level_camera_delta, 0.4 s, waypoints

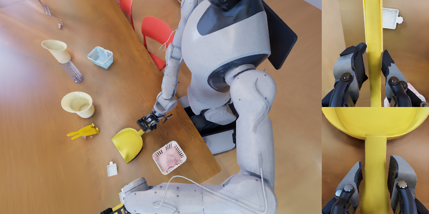R -98 922 290, -54 72 -44, -64 -1 77, 36. L -138 798 -83, -29 94 -16, -46 1 89, 20. Camera 969, 0 90 43, 100 0 0

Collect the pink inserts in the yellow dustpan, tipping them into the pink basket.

R499499500500501500534 L500500500500500500480
